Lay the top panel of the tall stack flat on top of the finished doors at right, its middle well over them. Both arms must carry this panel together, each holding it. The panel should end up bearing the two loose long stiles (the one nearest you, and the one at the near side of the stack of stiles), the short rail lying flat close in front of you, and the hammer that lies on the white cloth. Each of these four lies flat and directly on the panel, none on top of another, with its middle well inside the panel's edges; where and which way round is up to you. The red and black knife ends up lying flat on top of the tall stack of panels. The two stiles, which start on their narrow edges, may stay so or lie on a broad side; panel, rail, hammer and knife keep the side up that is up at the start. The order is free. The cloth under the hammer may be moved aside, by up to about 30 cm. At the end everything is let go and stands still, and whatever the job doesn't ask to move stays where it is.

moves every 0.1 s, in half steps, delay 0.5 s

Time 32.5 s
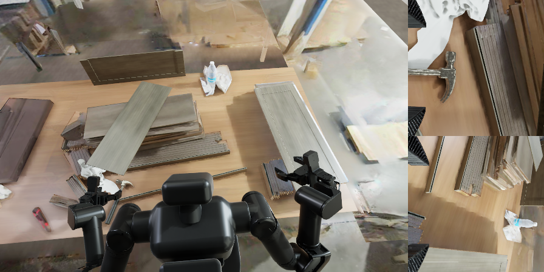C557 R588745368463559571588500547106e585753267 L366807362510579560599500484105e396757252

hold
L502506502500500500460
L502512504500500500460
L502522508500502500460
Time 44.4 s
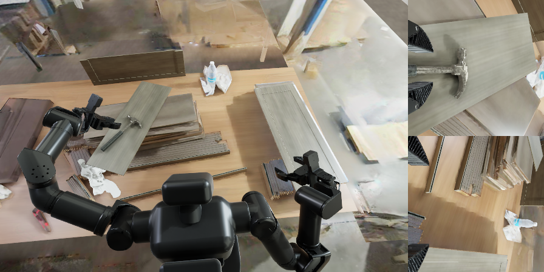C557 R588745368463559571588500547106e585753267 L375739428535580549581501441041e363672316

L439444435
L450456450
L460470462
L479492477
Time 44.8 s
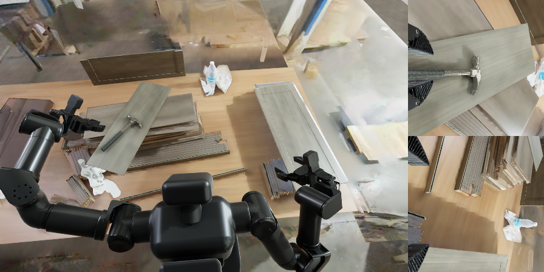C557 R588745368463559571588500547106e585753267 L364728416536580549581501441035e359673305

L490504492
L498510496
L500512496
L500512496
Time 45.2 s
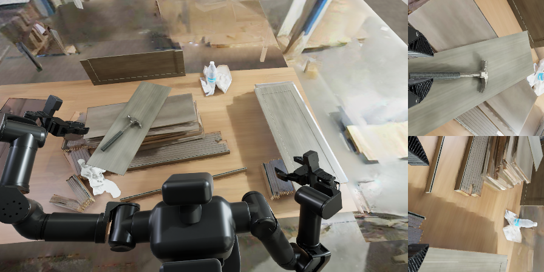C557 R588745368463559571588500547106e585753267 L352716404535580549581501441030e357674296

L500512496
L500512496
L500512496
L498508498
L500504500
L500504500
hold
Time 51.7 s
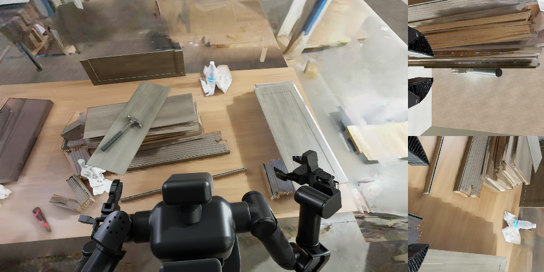C557 R585746370459557571587501549106e584754269 L387764357506500600500400500030e389712225

R379514575512480539500e472532543
R365502576514480543500e466532547
R353490576514480549500e462532550
R345478573512482553500e460532552
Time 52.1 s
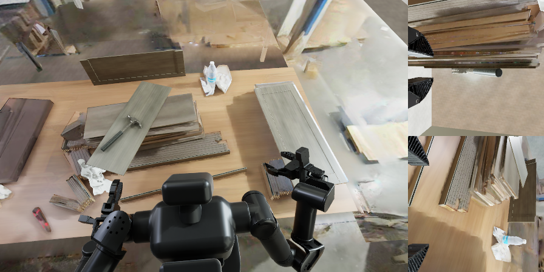C557 R572751381443546569580511559106e581759273 L387764357505500600500400500030e389712225

R339466571508484556500e455528556
R337458565503486558500e453526558
R337454559495488558500e451522558
R340456553487488558500e449518558
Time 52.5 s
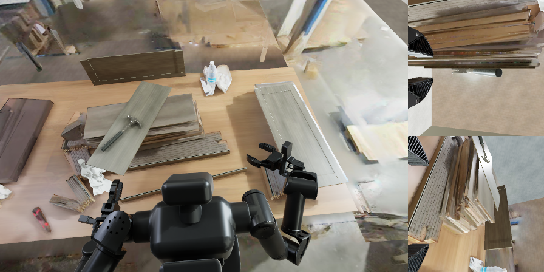C557 R546751396425519563566526571106e574764282 L387764357505500600500400500030e389712225

R342458549482488555500e449514560
R340470543474488553500e447512558
R338484537468486547500e448508556
R337502527460484538500e450504554
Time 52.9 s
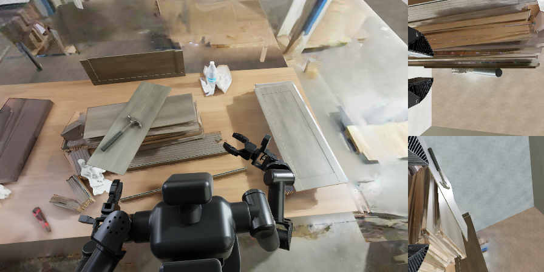C557 R515743410419485557545547576106e566770293 L387764357505500600500400500030e389712225

R335516517457482530500e452500550
R336532503455482522500e454498546
R338546491453482514500e458496542
R343556477456480506500e460494538
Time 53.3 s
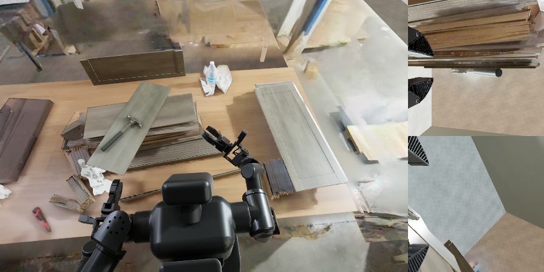C557 R488736419424467556521569569106e557772302 L387764357505500600500400500030e389712225

R353564466458480500500e462492534
R370568460462482496500e467492531
R388566457466484493500e473492527
R408562458472486491500e477492521
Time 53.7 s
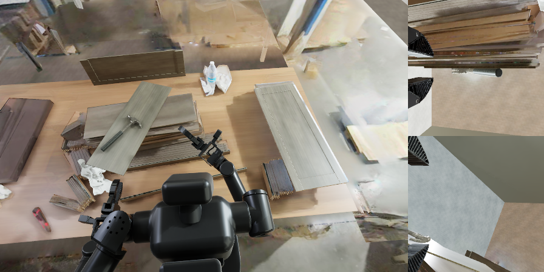C557 R453742422425471559497591540106e547772313 L387764357505500600500400500030e389712225

R430550461478488491500e481494517
R449540470484490493500e487496511
R471522483490494496500e492496508
R488510493e498498504
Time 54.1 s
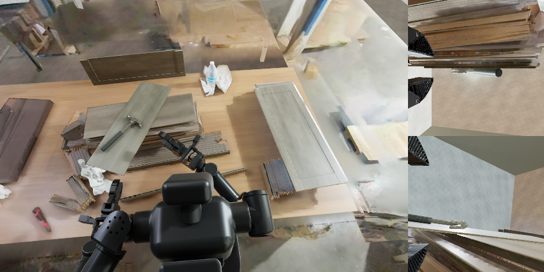C557 R427756416418489556496599512106e540771318 L387764357505500600500400500030e389712225

hold
hold
hold
hold
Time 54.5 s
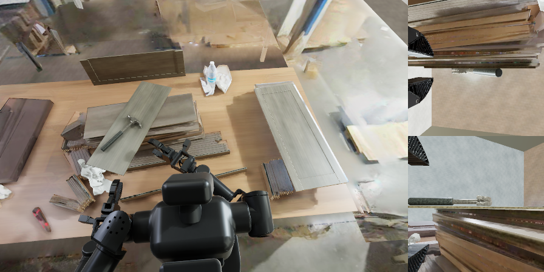C557 R417763410414499551500600501106e537770321 L387764357505500600500400500030e389712225

Re519492521
Re536484542
Re544476554
R494496494e539470558
R494496494e535466560
R496498494e531462559
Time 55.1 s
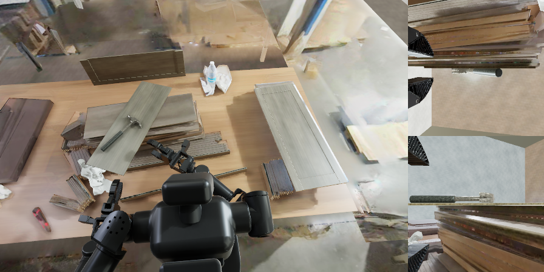C557 R416764410414500551500600499106e539768324 L387764357505500600500400500030e389712225

R496498494e525458559
R496498496
R496496494
R498498498
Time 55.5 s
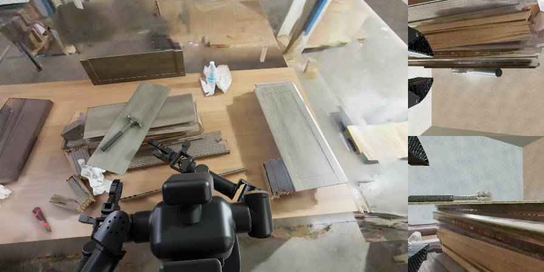C557 R417764410414501551500600498106e546764333 L387764357505500600500400500030e389712225

hold
hold
R494498500500500502460 L500500506
R490498502500498502460 L499500512
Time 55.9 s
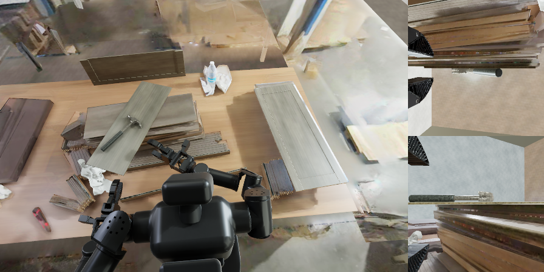C557 R416764409414501550500600499106e550758341 L387764357505500600500400500030e389712225

R480500505500496500460 L501500520
R476500509502496500460 L503500526
R474498507502496500460 L505500530
R474500507500494500469 L505500530
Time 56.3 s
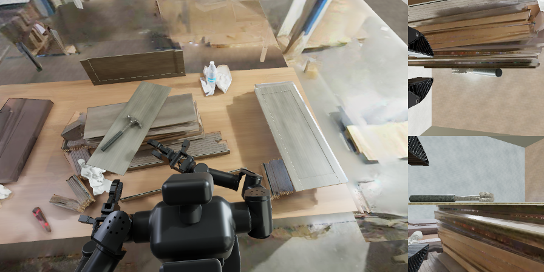C557 R416764410414500551500600500103e549758341 L387764357505500600500400500030e388713225

R474498509500494500481e481480525 L503498530
R473498511500496500493e481480525 L503498530
R474498509502496498500 L503500528
R472498505500494500500 L503500528
